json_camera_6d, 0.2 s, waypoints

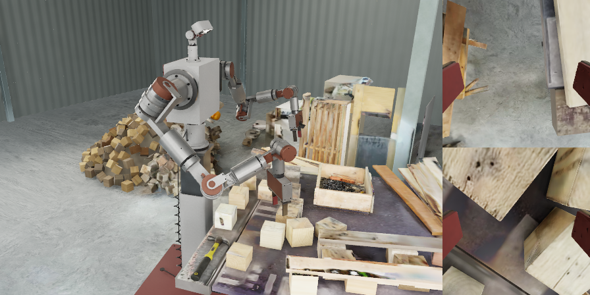R 255 260 1697, 9 90 42, 33 37 -87, 84. L 479 -64 2451, 14 95 26, -46 30 -83, 84. Base. Head 0 57. Camera 950, 0 -94 -34
{"right": {"position": [0.255, 0.260, 1.697], "rotation": [0.940, -0.220, 0.262, 0.329, 0.370, -0.869], "gripper": 0.084}, "left": {"position": [0.479, -0.064, 2.451], "rotation": [0.875, 0.002, -0.484, -0.462, 0.301, -0.834], "gripper": 0.084}, "base": [0.000, 0.000, 0.000], "head": [0.000, 1.000]}

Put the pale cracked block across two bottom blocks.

{"right": {"position": [0.240, 0.270, 1.665], "rotation": [0.989, -0.145, 0.018, 0.083, 0.463, -0.883], "gripper": 0.084}, "left": {"position": [0.479, -0.064, 2.451], "rotation": [0.876, 0.001, -0.483, -0.461, 0.300, -0.835], "gripper": 0.084}, "base": [0.000, 0.000, 0.000], "head": [0.000, 0.999]}
